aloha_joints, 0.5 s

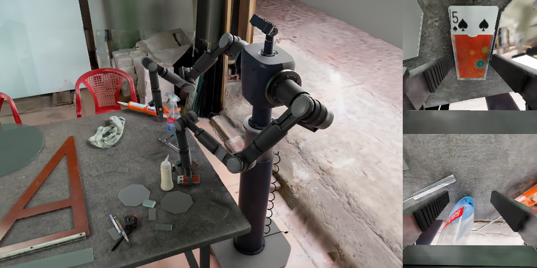R joints -59 64 88 -102 34 134 11, 445 -405 106, -7 2 -100, -1 -100 -2, 74. L joints -124 -105 150 -77 -30 111 -49, 418 72 17, -14 5 -99, -32 -95 0, 68. Camera 866 1474 1302, -28 -78 -56, -94 34 0
[-2.166, -1.827, 2.621, -1.351, -0.518, 1.945, -0.854, 0.90, -1.023, 1.124, 1.534, -1.780, 0.589, 2.344, 0.200, 0.99]

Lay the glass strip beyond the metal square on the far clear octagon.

[-2.185, -1.823, 2.615, -1.473, -0.519, 2.030, -0.901, 0.76, -1.023, 1.128, 1.533, -1.783, 0.588, 2.346, 0.203, 0.99]
